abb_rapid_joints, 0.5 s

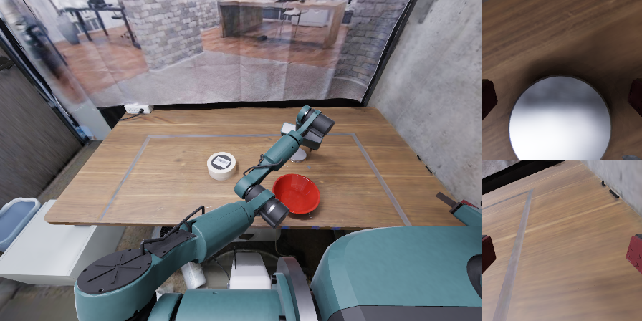R joints 74 -97 73 142 -21 -47 -155, 325 -410 88, 94 2 -35, -9 -95 -31, 86. L joints -151 -125 121 -47 5 77 -19, 624 2 45, 42 -23 -88, -46 -89 1, 86. Camera 0 247 624, 68 2 -73, 1 -100 -2
T_ROB_R: MoveAbsJ [74.3,-96.7,72.8,141.6,-20.7,-46.7,-155.4], vmax, fine, tool0;
T_ROB_R: g_MoveTo 86.0;
T_ROB_L: MoveAbsJ [-151.4,-125.3,121.2,-46.5,4.6,77.5,-19.0], vmax, fine, tool0;
T_ROB_L: g_MoveTo 86.0;

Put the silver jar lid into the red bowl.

T_ROB_R: MoveAbsJ [74.5,-96.4,73.0,141.8,-20.5,-46.9,-155.4], vmax, fine, tool0;
T_ROB_L: MoveAbsJ [-148.2,-124.9,122.4,-48.0,6.2,76.6,-19.4], vmax, fine, tool0;
